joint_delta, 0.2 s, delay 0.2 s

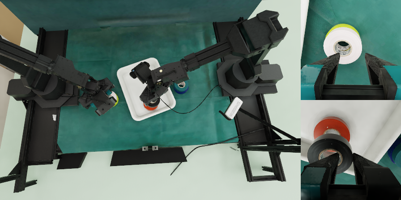R joints 12 21 3 0 67 64, -91 -46 88, 0 -1 -100, 61 -79 1, 21. L joints -18 -8 42 1 51 34, -85 202 79, -2 -7 -100, -61 79 -4, 41. Camera -315 -11 807, 28 -1 -96, -6 -100 -1

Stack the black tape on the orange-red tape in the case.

R501499498500498500479 L495504502499498495501
